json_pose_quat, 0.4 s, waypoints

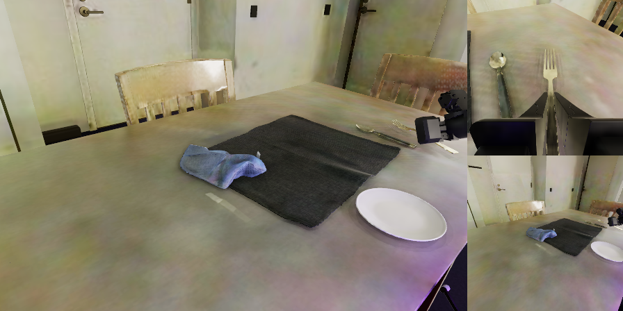R 421 -341 25, 77 -32 -55, -39 -92 -2, 6. Camera 194 512 331, 66 -58 -47, -64 -77 3
{"arm": {"position": [0.421, -0.341, 0.025], "rotation": [0.088, 0.861, -0.181, 0.468], "gripper": 0.006}}

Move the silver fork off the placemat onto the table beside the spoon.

{"arm": {"position": [0.419, -0.345, 0.019], "rotation": [0.089, 0.860, -0.180, 0.469], "gripper": 0.000}}
